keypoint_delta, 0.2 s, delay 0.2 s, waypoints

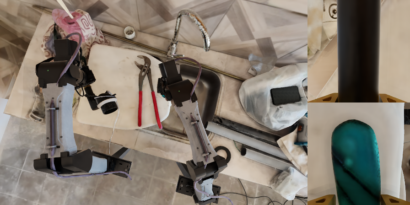R 56 709 165, -9 95 29, 99 12 -9, 31. L -288 647 179, -20 96 18, 90 10 43, 27. Camera 858, 0 99 13, 100 0 0

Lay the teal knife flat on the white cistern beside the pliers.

R495480495486498502514502498 L501500499474497489523502513
